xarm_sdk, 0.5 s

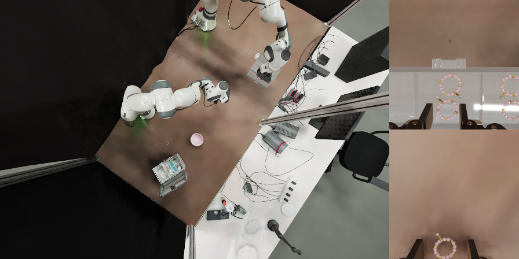R 474 -56 15, 0 0 -100, 39 -92 0, 50. L 700 317 85, 0 -1 -100, -100 2 0, 33. Camera 500 -452 1294, -2 3 -100, 82 57 0
right.set_servo_cartesian([473.8, -55.6, 15.3, 179.8, -0.2, 23.0])
right.set_gripper_position(484)
left.set_servo_cartesian([700.4, 316.9, 85.3, 179.8, -0.3, -90.9])
left.set_gripper_position(314)

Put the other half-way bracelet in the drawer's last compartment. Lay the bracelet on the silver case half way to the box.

right.set_servo_cartesian([473.4, -55.4, 43.6, 179.8, -0.1, 23.0])
right.set_gripper_position(480)
left.set_servo_cartesian([700.4, 317.0, 133.9, 179.6, -0.3, -90.9])
left.set_gripper_position(311)
